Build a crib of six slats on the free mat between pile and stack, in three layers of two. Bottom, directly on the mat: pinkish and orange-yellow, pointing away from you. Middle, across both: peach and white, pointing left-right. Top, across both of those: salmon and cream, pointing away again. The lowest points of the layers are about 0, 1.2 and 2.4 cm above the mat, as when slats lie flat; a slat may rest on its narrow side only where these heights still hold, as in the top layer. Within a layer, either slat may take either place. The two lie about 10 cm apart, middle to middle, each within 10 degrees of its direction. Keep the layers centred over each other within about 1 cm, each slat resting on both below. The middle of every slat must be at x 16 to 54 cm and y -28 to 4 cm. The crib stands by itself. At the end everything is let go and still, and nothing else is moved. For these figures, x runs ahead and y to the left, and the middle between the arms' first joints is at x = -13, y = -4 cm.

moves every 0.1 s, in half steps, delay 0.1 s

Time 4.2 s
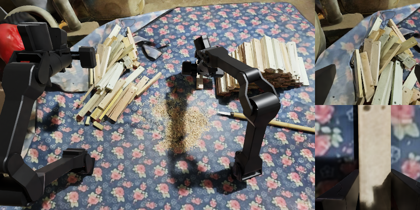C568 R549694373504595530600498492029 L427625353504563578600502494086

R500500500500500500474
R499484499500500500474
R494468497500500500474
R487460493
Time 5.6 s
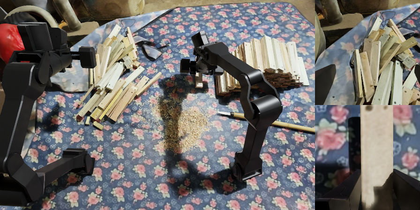C568 R546687371504595530600498493027 L427625353504563578600502493086

R425508457
R416510451499494501490
R420508453
R449518469
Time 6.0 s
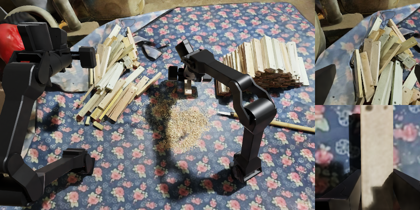C568 R531688362502596529600499496027 L427625353504563578600502493086

R473530485499498499490
R491530497
R499524499
R500510500500500500519
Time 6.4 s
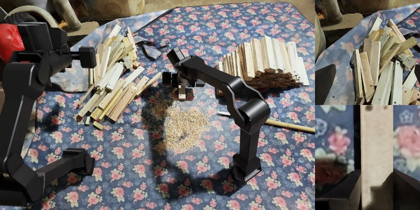C568 R526693359503596529600498496027 L427625353504563578600502493086

R501504499500500500519
R500502500500498500518
hold
hold
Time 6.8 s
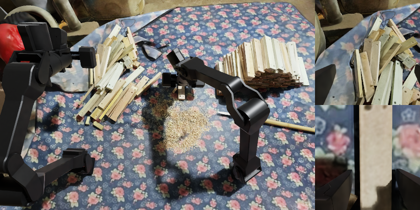C568 R526694359503596529600498496045 L427625353504563578600502493086

hold
hold
R500484497
R501470496
R515442484503500500500 L511508500497504500464
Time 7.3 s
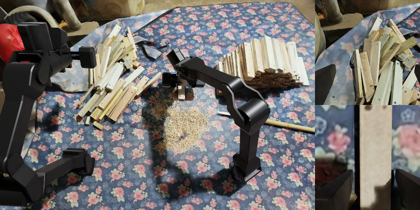C568 R526693359503596529600498497045 L427626353504563578600502493086

R528420477508498500500 L520516500494506500464
R559412463514494500500 L544536501487514502478
R587418451521490498500 L566554501482520502500
R600418447523488500500 L588572502477528503508
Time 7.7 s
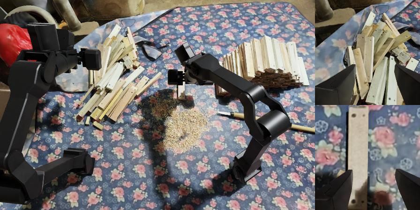C568 R534677353501593536600499499045 L433630353509567574599502486047

R598416448523488500500 L599580502475532506500
R597418447523488500500 L608584502473534507500
R597418444523488500500 L609582500473534507500
R589426450521490501500 L606582500473532510500
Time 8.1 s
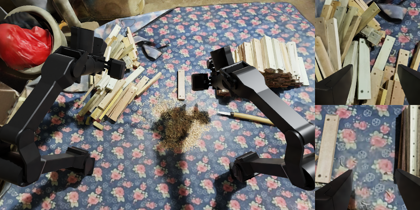C568 R554659344498586551600498507045 L453646353520580557594501465049

R579434457518490501500 L606580500475534512500
R555454470513492501500 L605580502476534513500
R534470480508496500500 L605580502476534516500
R513488490 L592572500480528514500
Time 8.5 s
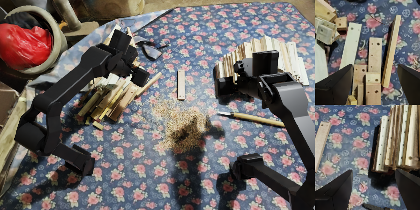C568 R568647336493580560599498513045 L474663353524590536583501444049

R504498496 L581560501483526511500
L554540502489518509500
L535524501494512506500
L516510501
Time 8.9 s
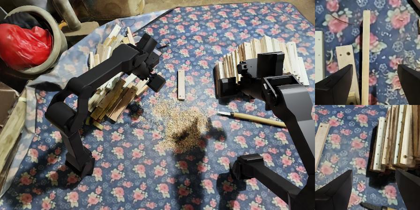C568 R569646335494579561599498513045 L488674353522595522572499431049

L506504500
hold
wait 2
L499510501
L497522503
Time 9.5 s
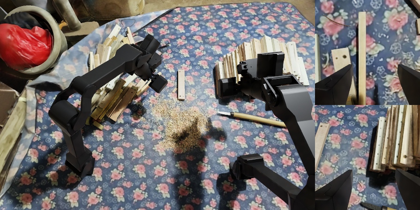C568 R569646335494579561599498513045 L489675353522595522572499430049

L496548501
L496566501
L500562503
L503548503
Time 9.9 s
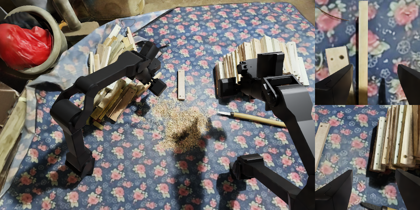C568 R569646335493579561599498513045 L488684353522595522572500430049

L513524493
L521508481
L517502483
L508500491
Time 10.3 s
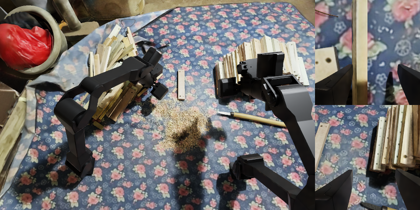C568 R569646335493579561599498513045 L491689351522595522571500430049

L494498506
L486494514
L489496511
L497500503
